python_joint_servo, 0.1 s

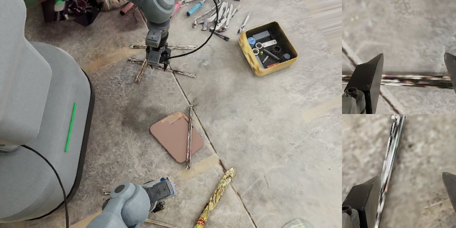R joints -11 44 -82 96 96 -21 35, 329 -182 62, 20 9 -98, 44 -90 1, 51. L joints 56 -34 15 -89 21 8 55, 283 303 64, -3 -20 -98, -99 16 0, 49. Camera 366 -182 979, -2 31 -95, 100 7 0
right.servo_j([-0.193, 0.764, -1.427, 1.673, 1.672, -0.366, 0.607])
right.gripper.move(0.051)
left.servo_j([0.984, -0.589, 0.258, -1.548, 0.369, 0.138, 0.963])
left.gripper.move(0.049)

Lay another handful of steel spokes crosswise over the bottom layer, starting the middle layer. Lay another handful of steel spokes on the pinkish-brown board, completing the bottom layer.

right.servo_j([-0.243, 0.747, -1.423, 1.720, 1.700, -0.300, 0.669])
right.gripper.move(0.052)
left.servo_j([1.031, -0.527, 0.248, -1.534, 0.344, 0.066, 0.923])
left.gripper.move(0.050)
